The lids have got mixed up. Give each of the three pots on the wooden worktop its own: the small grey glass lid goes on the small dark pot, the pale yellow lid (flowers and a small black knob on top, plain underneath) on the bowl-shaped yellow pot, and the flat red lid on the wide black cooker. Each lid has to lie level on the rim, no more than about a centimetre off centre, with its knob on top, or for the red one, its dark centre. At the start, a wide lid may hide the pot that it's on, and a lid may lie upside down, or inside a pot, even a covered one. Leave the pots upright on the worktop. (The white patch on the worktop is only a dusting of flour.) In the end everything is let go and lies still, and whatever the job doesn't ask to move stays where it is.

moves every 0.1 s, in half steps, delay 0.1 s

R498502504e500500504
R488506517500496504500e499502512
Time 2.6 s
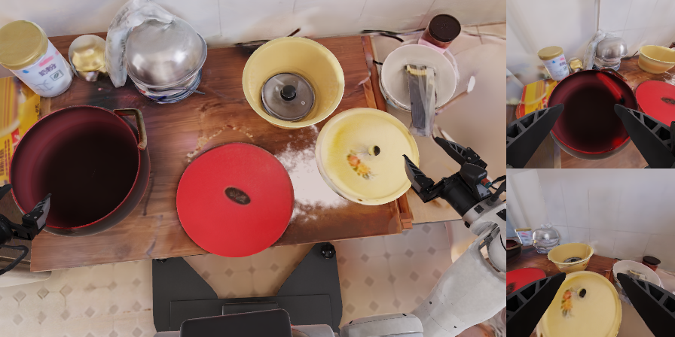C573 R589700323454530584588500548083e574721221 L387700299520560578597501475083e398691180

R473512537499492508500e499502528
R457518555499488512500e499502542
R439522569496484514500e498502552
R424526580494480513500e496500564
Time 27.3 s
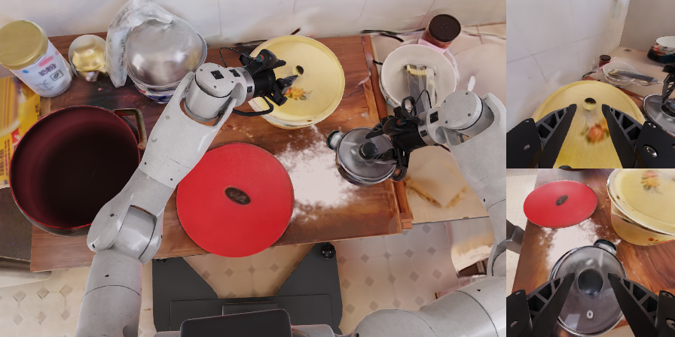C573 R573734336444583503506500600054e613664257 L523712377569552550559500419042e441692276

R512472501
R514472502
R514472502502500500506
R514472502502502500506
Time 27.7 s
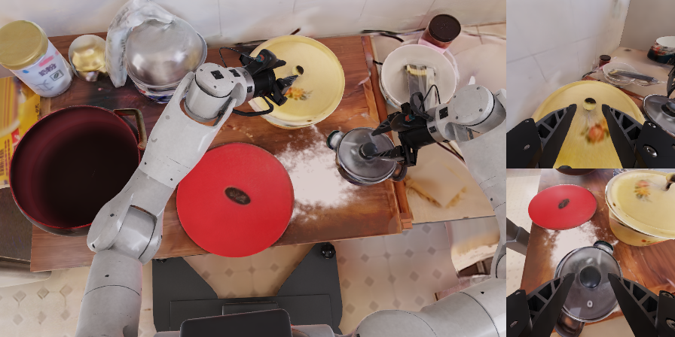C573 R575729335444583503506500600056e613662256 L523712377569552550559500419042e441692276

R514472500
R508482501
R502492502
hold
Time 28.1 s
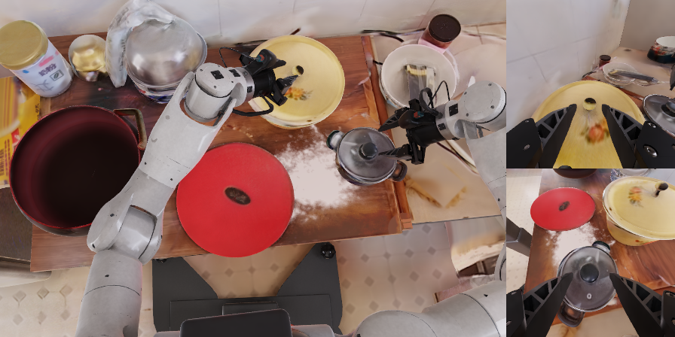C573 R578725336444583504507499600060e614661255 L523712377569552550559500419042e441692276

hold
L499504494498502498500e495506495
L493512473495504489500e482524482
L484522446491508477500e465550460
L474528418490510469500e451570436
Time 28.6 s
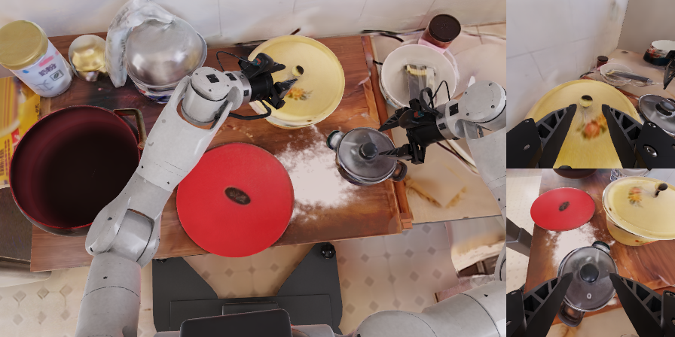C573 R578725336444583504507499600060e614661255 L523714373573549548557494418042e438695273

L462522395490510465500e442576412
L453514373492512465500e434574393
L446502361494514467500e434564379
L445490350498516469500e437548374
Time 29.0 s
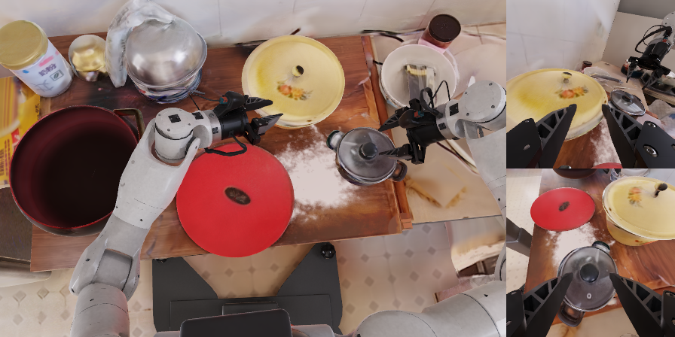C573 R578725336444583504507499600060e614661255 L514718350587532538547475415042e426709254

L452478347499516474500e439530372
L463476353500516482500e446514383
L475472368504516486500e455500402
L484474395503514490500e467494426
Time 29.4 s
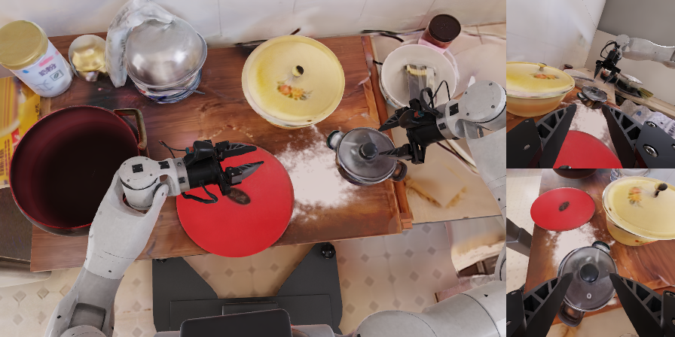C573 R578725336444583504507499600060e614661255 L504714320594517528532467411042e414715231

L494484435501508494500e479494455
L499492474e492496483
L499498494
hold
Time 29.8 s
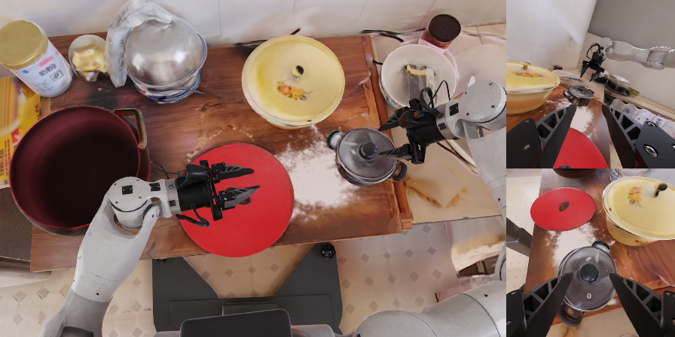C573 R578725336444583504507499600060e614661255 L503712309596514523526466410042e410715221

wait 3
L501504494498502498500e498500498
L502514480491502491500e498500482
L501530462478500481500e499502458
L499546443467498472500e500500436
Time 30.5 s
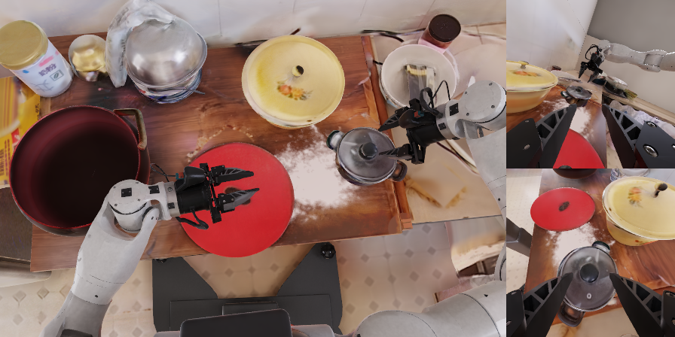C573 R578725336444583504507499600060e614661255 L503713306597509522524461411042e410714218

L494554431460494465500e498494419
L487558424454488462500e497486407
L477562423448482460500e498476401
L467568424444476459500e498466401
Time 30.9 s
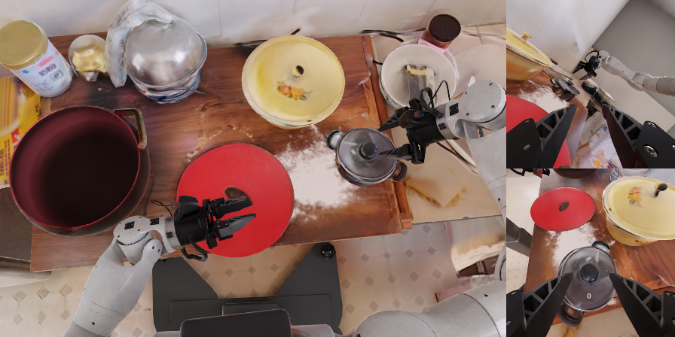C573 R578725336444583504507499600060e614661255 L501722292595490528514432428042e409712202

L455576424444470463500e496456403
L449580421444466467500e495448409
L443584421443464473500e496442417
L441584420446466479500e496440429
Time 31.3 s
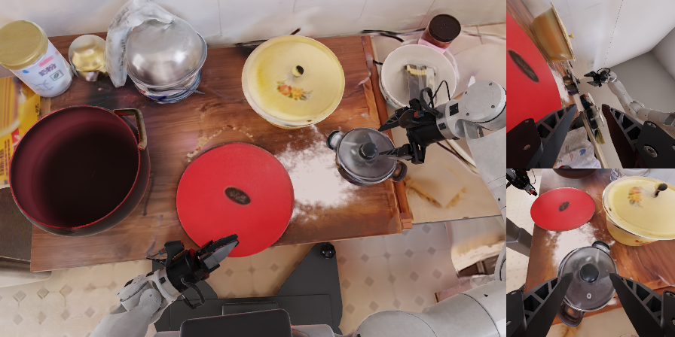C573 R578725336444583504507499600060e614661255 L491736277581482555505407463042e409703183

L443580423451468486500e495444441
L450566432461472493500e495450455
L462552443470480496500e496460469
L476532465482488498500e498476484
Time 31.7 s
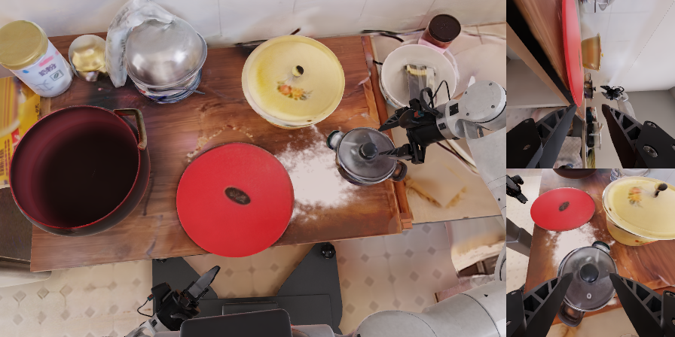C573 R578725336444583504507499600060e614661255 L480750263565496576500400495042e408693171

L490514485492496499500e499490494
L498504496
hold
hold
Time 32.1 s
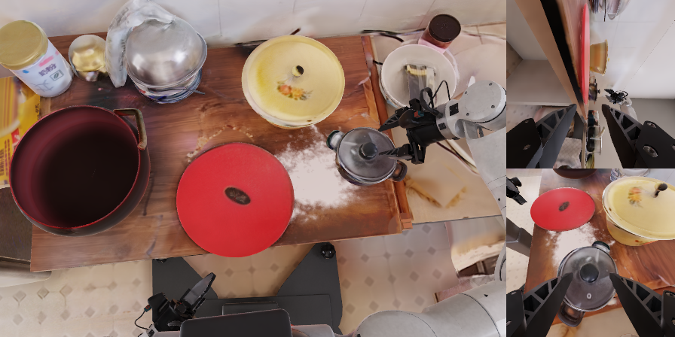C573 R578725336444583504507499600060e614661255 L478753260563500578499400500042e408691170

hold
L507504507500500502484
L514506518500500502484
L519504522502500500491
L521504523
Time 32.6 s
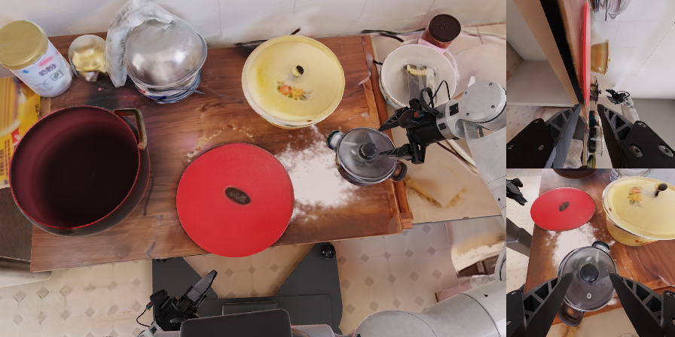C573 R578725336444583504507499600060e614661255 L479754262563500578500400500027e408692170

L514504514
L512504514
L518506518
L519506522
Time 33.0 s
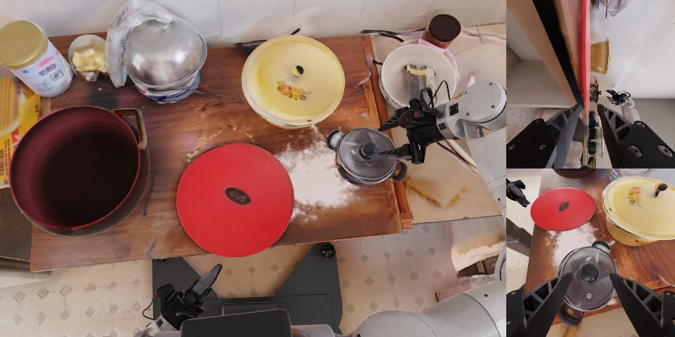C573 R578725336444583504507499600060e614661255 L482755266563500578500400500027e411696171

L520506520
L514504514
L514504514
L516506516
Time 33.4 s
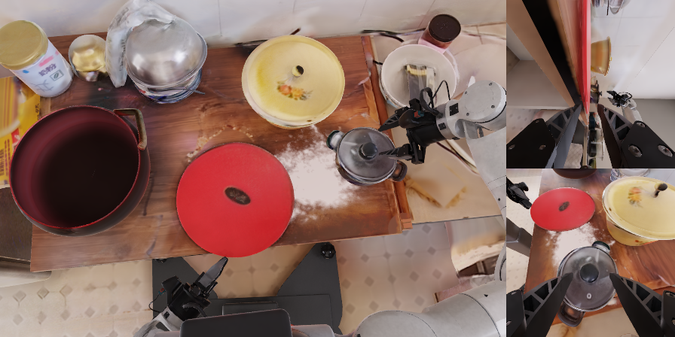C573 R578725336444583504507499600060e614661255 L485755270563500578500400500027e413699173

L516504518
L514504516
L514504514
L513504510
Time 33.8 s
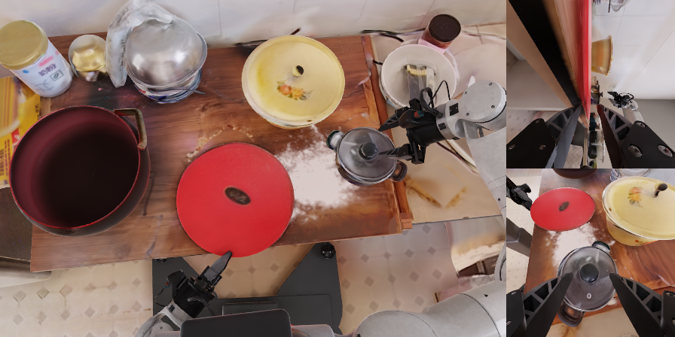C573 R578725336444583504507499600060e614661255 L488756274563500578500400500027e415702174

L507504505498500500473
L504502500498500500473
L502500498500500500487
L502500500500500498493
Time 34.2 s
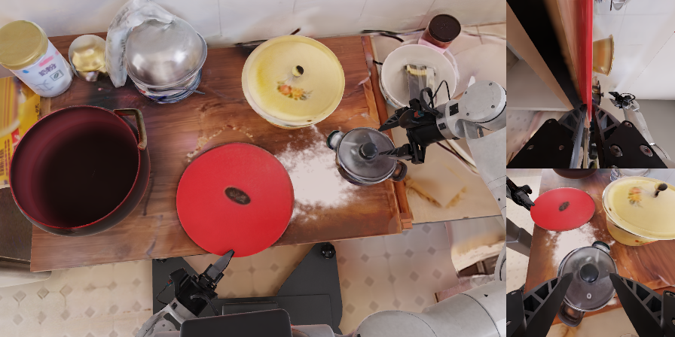C573 R578725336444583504507499600060e614661255 L489757275563500578500400500008e416703175

L502500500500500498493
L502500498500500500493
L501498494
L497498490
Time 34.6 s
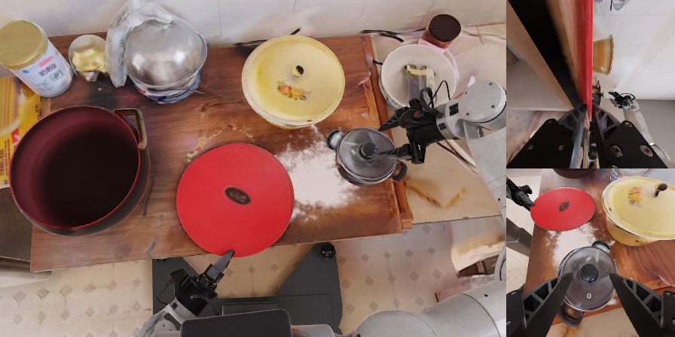C573 R578725336444583504507499600060e614661255 L489757275562500578500400500008e416703175

L495500487
L495500487
L495500489
L495500489
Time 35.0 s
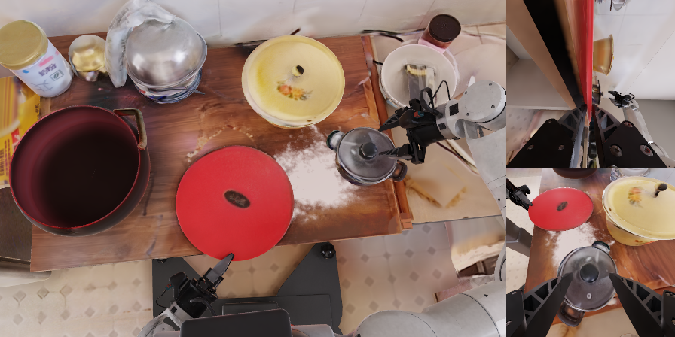C573 R578725336444583504507499600060e614661255 L489757272562500578500400500008e415702174

L495500493
L495500493
L495498493
L495498491
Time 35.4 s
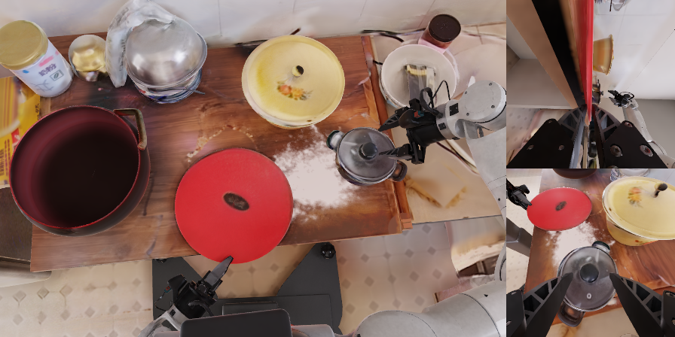C573 R578725336444583504507499600060e614661255 L488757270563500578500400500008e415701173

L495500491
L495500491
L495500491
L495500491
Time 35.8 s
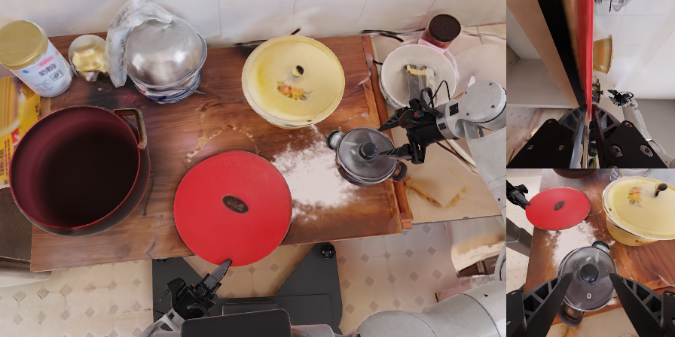C573 R578724336444583504507499600060e614661255 L488757269563500578500400500008e414700172

L495500491
L497500494
L496500498500500500523
L498500500500500500523
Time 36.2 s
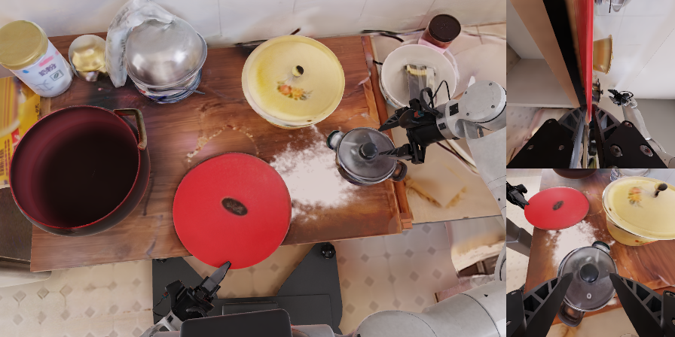C573 R578724336444583504507499600060e614661255 L487757267562500578500400501010e414699172

L498500500502500500517
hold
hold
hold
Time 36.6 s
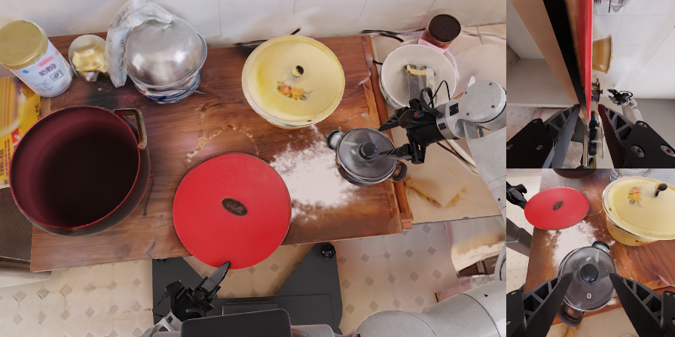C573 R578724336444583504507499600060e614661255 L487757267563500578500400500029e414699172

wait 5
L489500507500492500500
L478500512500482500500
L475500509498480500500
L477500507498480498500
L476498511500480498500
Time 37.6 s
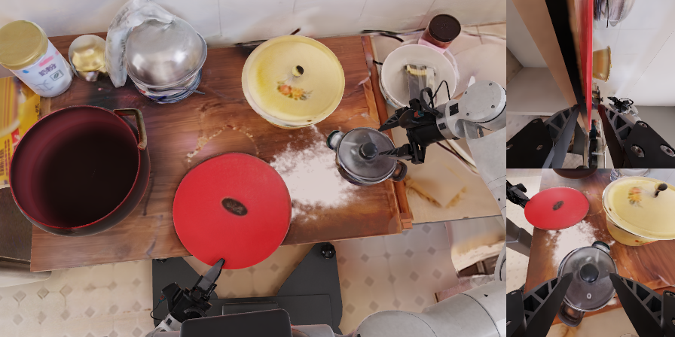C573 R578724336444583504507499600060e614661255 L483757269553500585500400500029e417699169

L477498509500480500500
L483502504498488500500
L487500505498490498500
L483498508500486500500
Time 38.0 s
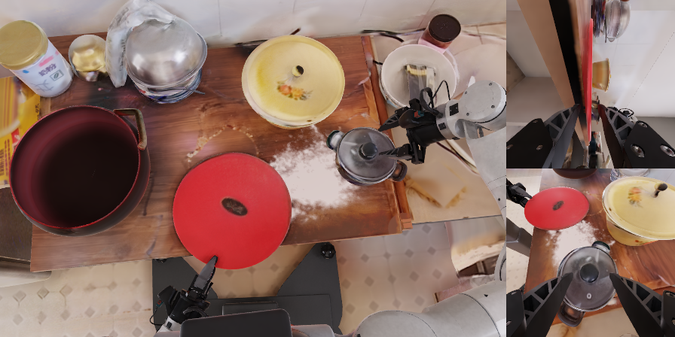C573 R578724336444583504507499600060e614661255 L478757271543500590500400500029e420698167

L485498506500488500500
L494498503500494498470
L498498502500498500470
L500500500500500500484
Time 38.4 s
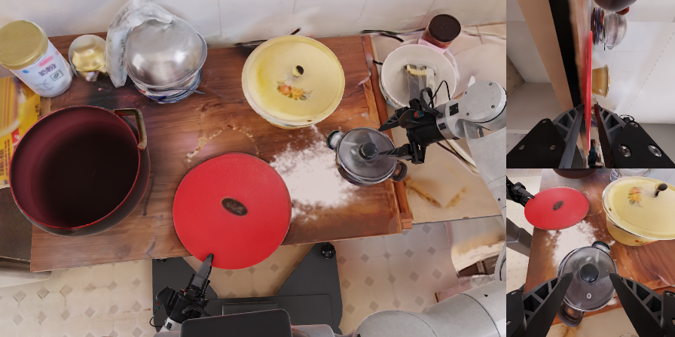C573 R578724336444583504507499600060e614661255 L476757272537500593500400500017e422698166

L500500500500500500493
L500498500500500500493
L500500498500500500493
L500488500
L500476500
L502468500
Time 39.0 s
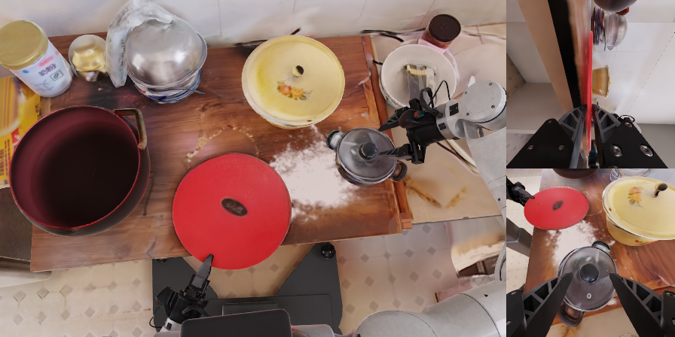C573 R578724336444583504507499600060e614661255 L476756272537501593500400501008e422698165

L502462502
L502458504
L502460504
L502472504
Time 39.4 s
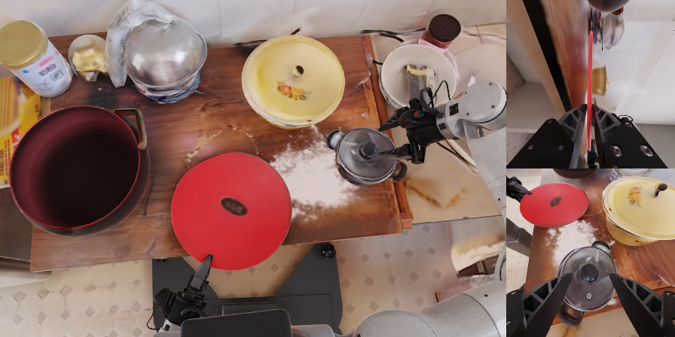C573 R578724336444583504507499600060e614661255 L476751271537502593501400501008e420694164

L502484504
L500492504
L500492504
L500492502
L502494502
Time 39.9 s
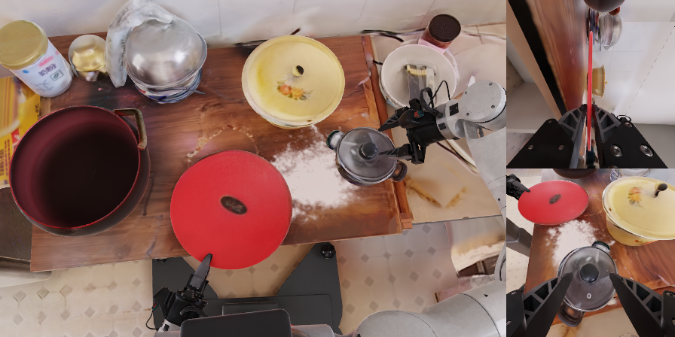C573 R578724336444583504507499600060e614661255 L476749272537501593500400501008e419693163

hold
hold
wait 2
L489490507e494494497
L460462527498500498493e483478494
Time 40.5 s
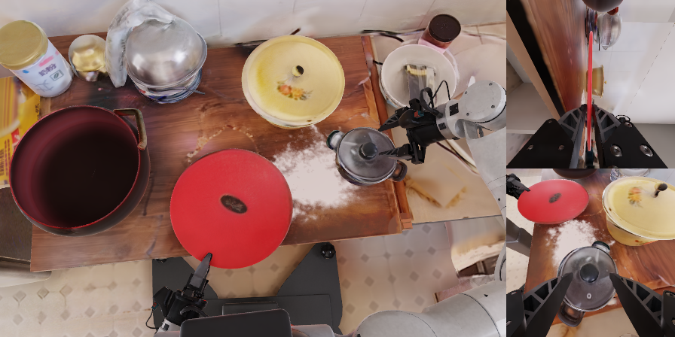C573 R578724336444583504507499600060e614661255 L476748272537500593500400500008e418692163

L440420547498504498493e467458492
L445380552502512498493e459446493
L475362541506520499493e458444497
L503374525506524501493e464452500
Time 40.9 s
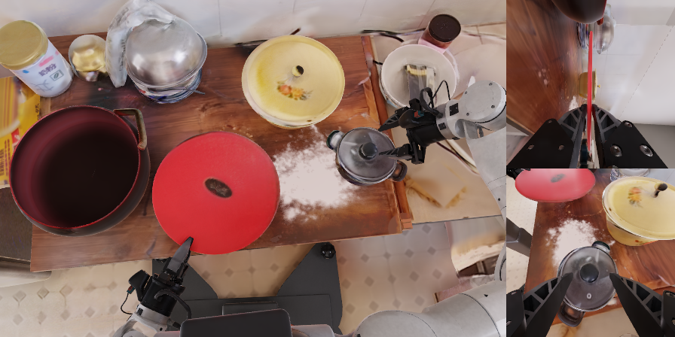C573 R578724336444583504507499600060e614661255 L466735280541501591499400502008e413686162

L515414510504518502493e476468501
L510462503502508502493e490486501
L502494500
hold
